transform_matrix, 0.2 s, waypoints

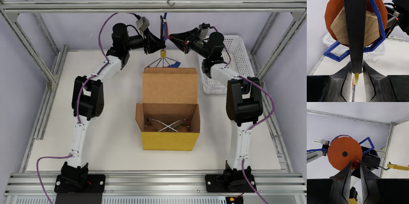R 553 -76 300, 63 77 12, 15 3 -99, 14. L 554 -35 261, 21 -98 6, -97 -20 12, 18. Camera -167 1 954, 51 1 -86, 0 -100 -1
right matrix: 0.766 0.150 0.625 0.553 -0.636 0.031 0.771 -0.076 0.096 -0.988 0.119 0.300; gripper: 0.014
left matrix: 0.101 -0.972 0.210 0.554 0.083 -0.202 -0.976 -0.035 0.991 0.117 0.061 0.261; gripper: 0.018

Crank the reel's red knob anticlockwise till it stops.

right matrix: 0.767 0.182 0.615 0.582 -0.629 0.028 0.777 -0.083 0.124 -0.983 0.136 0.308; gripper: 0.000
left matrix: 0.094 -0.982 0.165 0.529 0.082 -0.157 -0.984 -0.049 0.992 0.106 0.066 0.277; gripper: 0.000
